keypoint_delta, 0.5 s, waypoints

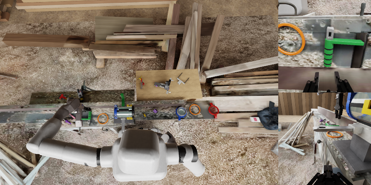R -55 1311 96, -98 11 19, 18 -5 98, 0. L -446 1263 263, 6 100 2, -100 6 -5, 34. Camera 1349, -1 95 32, 100 1 0

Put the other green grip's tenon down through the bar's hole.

R501501502500499502500498501 L495522506488499501497503491
